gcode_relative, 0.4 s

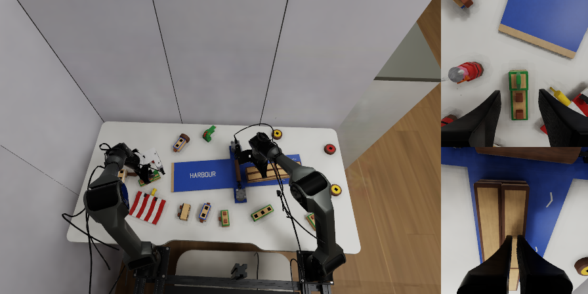R 388 -119 74, 4 -15 -99, 98 17 2, 6. L 350 358 84, 12 -23 -97, -88 -47 0, 45. Camera -82 42 1089, 48 1 -88, 2 -100 0

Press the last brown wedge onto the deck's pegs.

T1 G91 G1 X-9.6 Y-3.8 Z-23.5 A-0.8 B2.6 C-0.1 S5.0
T2 G91 G1 X0.0 Y0.0 Z0.0 A0.0 B0.0 C0.0 S46.5
